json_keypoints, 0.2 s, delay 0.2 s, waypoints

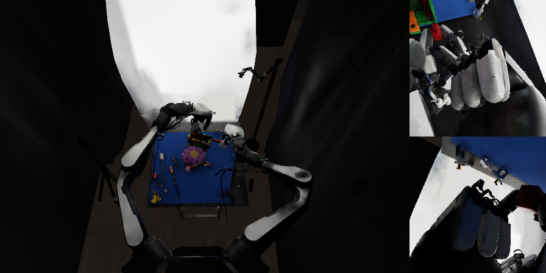R 527 -115 81, 22 81 -54, -95 30 7, 18, tips 47 96 65, 49 51 71, 27 75 4, 40 74 -11, 54 71 -26. L 549 -16 166, -61 -41 -68, 59 -81 -4, 15, tips 31 -95 70, 28 -56 72, 13 -73 13, 26 -76 -3, 41 -77 -15. Camera -139 -24 1206, 53 0 -85, 0 -100 0
{"right": {"points": [500.5, -213.0, 146.0, 544.6, -121.0, 80.0, 508.8, -109.7, 82.5], "thumb": [46.9, 95.6, 65.0], "index": [49.0, 50.6, 70.5], "middle": [27.2, 74.8, 3.5], "ring": [40.2, 74.4, -10.9], "little": [53.9, 71.0, -25.8]}, "left": {"points": [621.6, 33.3, 247.9, 558.9, -30.0, 165.6, 538.3, -1.6, 167.0], "thumb": [30.9, -95.4, 69.6], "index": [27.6, -56.2, 71.7], "middle": [13.2, -72.9, 13.4], "ring": [26.3, -76.2, -2.5], "little": [41.4, -76.9, -14.5]}}

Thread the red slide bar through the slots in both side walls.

{"right": {"points": [503.1, -202.7, 145.8, 540.2, -108.5, 80.6, 521.3, -102.3, 81.9], "thumb": [46.9, 95.5, 64.9], "index": [49.0, 50.7, 70.5]}, "left": {"points": [621.2, 32.6, 248.2, 559.8, -32.4, 165.8, 536.4, 0.1, 167.4], "thumb": [31.0, -94.6, 69.3], "index": [27.4, -57.4, 71.2]}}
